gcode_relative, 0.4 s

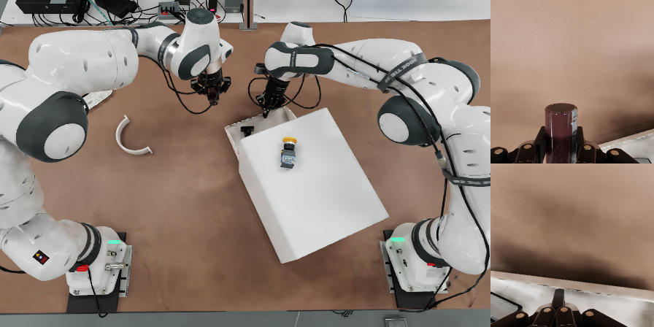R 490 -52 34, -38 28 -88, 26 -89 -39, 0. L 512 141 129, 0 1 -100, 8 -100 -1, 31. Camera -95 27 1024, 36 0 -93, -1 -100 -1

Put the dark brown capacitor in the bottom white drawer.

T1 G91 G1 X2.9 Y-6.0 Z18.5 A0.3 B0.0 C0.2 S0.0
T2 G91 G1 X-19.3 Y-40.4 Z-2.5 A0.3 B-0.2 C3.6 S0.0
